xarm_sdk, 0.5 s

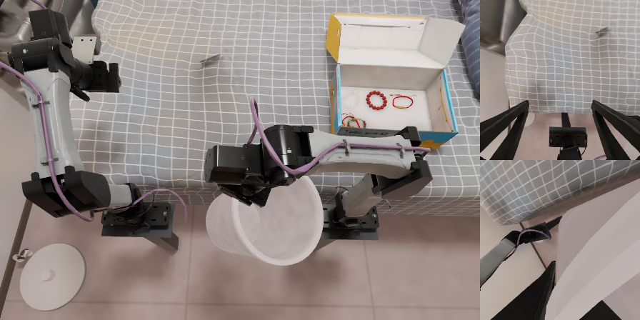R -7 13 808, 5 32 -95, -35 -88 -32, 10. L 270 357 827, 46 1 -89, 2 -100 0, 90. Camera -212 -4 1470, 39 1 -92, 1 -100 0
right.set_servo_cartesian([-7.0, 13.1, 808.5, -161.3, 3.8, -20.7])
right.set_gripper_position(98)
left.set_servo_cartesian([269.6, 357.3, 826.9, -180.0, -27.3, 1.0])
left.set_gripper_position(850)

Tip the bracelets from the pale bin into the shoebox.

right.set_servo_cartesian([-25.6, 13.6, 769.0, -168.3, 2.0, -17.5])
right.set_gripper_position(0)
